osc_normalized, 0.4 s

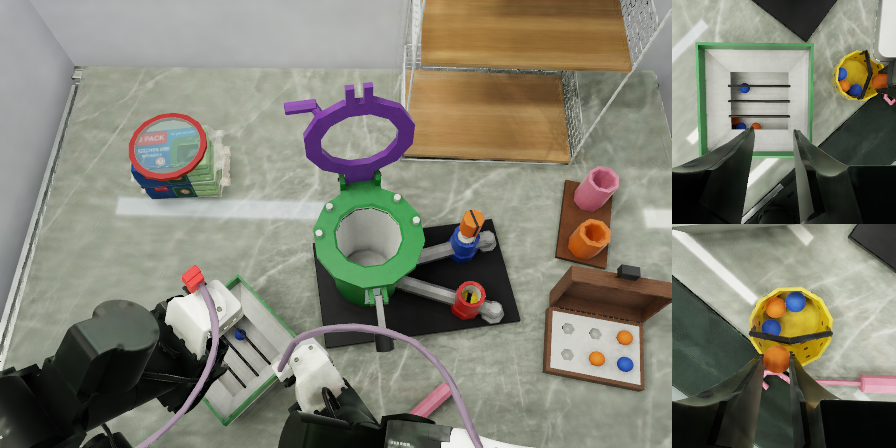R 83 25 90, 40 39 -83, 68 -74 -2, 21. L 143 170 204, 51 -49 -71, -68 -73 0, 31. Camera 6 -4 869, 43 5 -90, 5 -100 -3

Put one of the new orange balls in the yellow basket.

[0.007, -0.003, -0.014, -0.008, 0.007, 0.010, 0.20, 0.000, 0.000, 0.000, 0.000, 0.000, 0.000, 0.28]
